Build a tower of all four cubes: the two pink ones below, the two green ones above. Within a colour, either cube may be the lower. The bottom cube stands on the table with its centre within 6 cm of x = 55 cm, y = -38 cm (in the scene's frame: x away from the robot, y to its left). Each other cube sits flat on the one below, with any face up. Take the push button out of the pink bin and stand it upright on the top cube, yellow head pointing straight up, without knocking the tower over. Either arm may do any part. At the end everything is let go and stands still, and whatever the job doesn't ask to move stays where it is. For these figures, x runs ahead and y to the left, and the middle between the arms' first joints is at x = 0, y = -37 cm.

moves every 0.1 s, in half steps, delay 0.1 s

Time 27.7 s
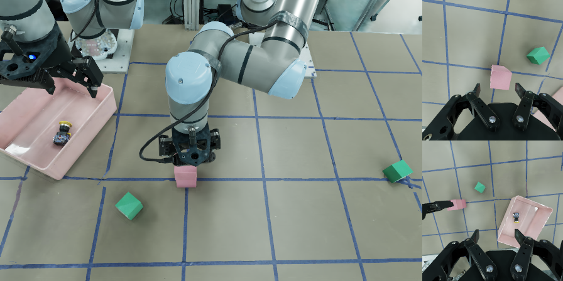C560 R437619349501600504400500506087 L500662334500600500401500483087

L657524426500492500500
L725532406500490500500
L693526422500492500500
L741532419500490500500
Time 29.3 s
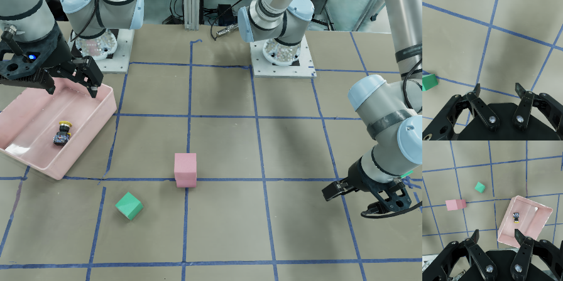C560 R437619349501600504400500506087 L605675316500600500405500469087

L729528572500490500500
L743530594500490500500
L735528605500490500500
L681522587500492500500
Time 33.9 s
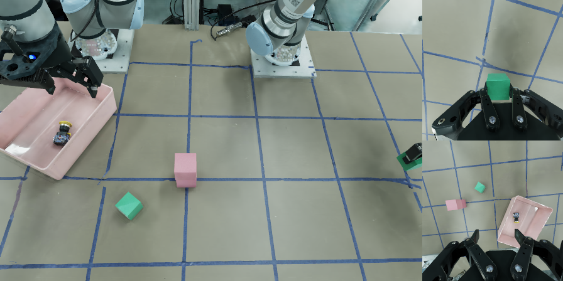C560 R437619349501600504400500506087 L661668342499600500403499477048

L467354498500540498490
L475394498500528498490
L484424499500520498490
L490452500500512498490
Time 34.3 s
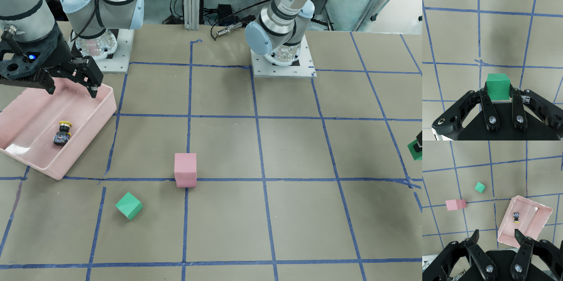C560 R437619349501600504400500506087 L657652341499600501400499493048

L496472499500506498490
L498484500
L500488500
L500492500
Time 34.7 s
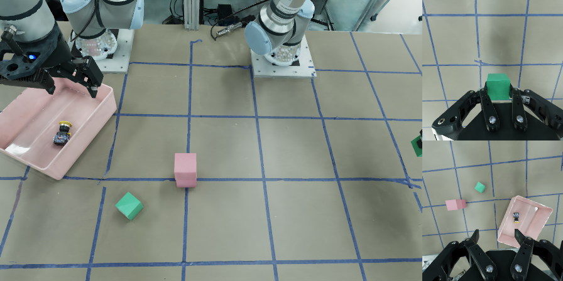C560 R437619349501600504400500506087 L656648341499600501400499497048

L500492500
L500492498
L500494498
L500494498
L500494498
L500494500
L500494500
L500494500
L500494500
L500494500
L500496500
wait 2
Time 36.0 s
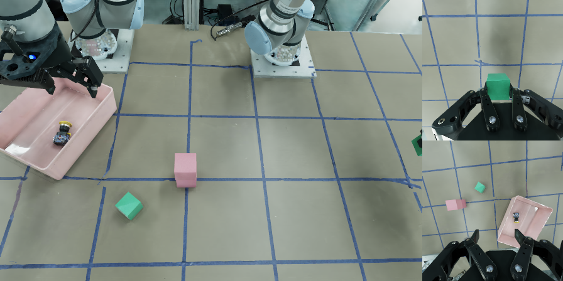C560 R437619349501600504400500506087 L656648342500600500400500497048

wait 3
L488502490
L456504470
L401508439
L334514406
L260522379
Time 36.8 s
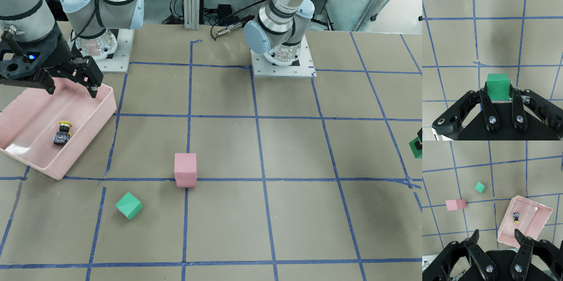C560 R437619349501600504400500506087 L651647338500600500400500497048

L295520402
L241524397
L302520429
L238524426
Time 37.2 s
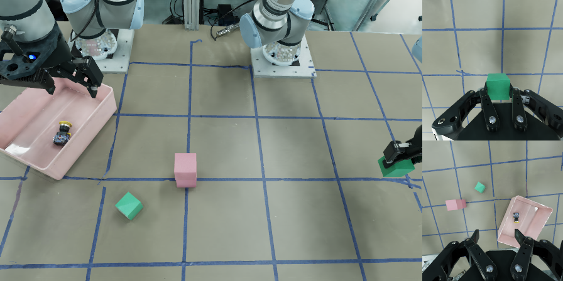C560 R437619349501600504400500506087 L625649325500600500400500497048

L295520448
L222524449
L282520467
L211526476
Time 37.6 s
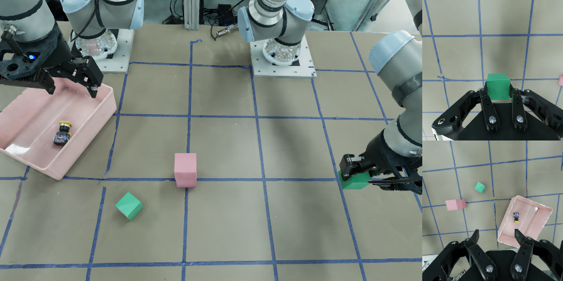C560 R437619349501600504400500506087 L600651318500600500400500497048

L276522488
L210526507
L276520511
L219524533
